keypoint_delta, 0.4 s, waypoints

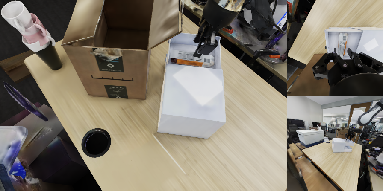R 162 448 391, -15 99 3, -15 1 -99, 51. Camera 620, 0 89 45, 100 0 0

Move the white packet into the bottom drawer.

R494542493500501493500499503
